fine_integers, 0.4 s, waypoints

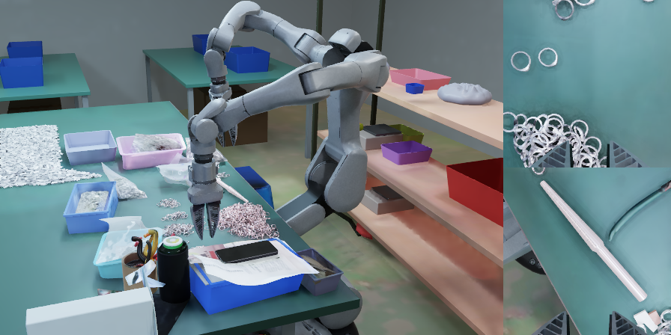R 355 -234 188, -14 0 -99, 87 -47 -12, 30. L 579 234 59, -1 0 -100, -100 -9 1, 26. Camera 962 1686 821, -32 -88 -34, -94 34 0
35494,-23431,18838,-26281,-15792,1906,3021,57920,23370,5929,23137,-21209,-68,2625

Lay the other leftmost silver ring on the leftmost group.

35495,-23431,18853,-26279,-15793,1889,3031,53620,9192,4775,21264,-23098,-44,2602
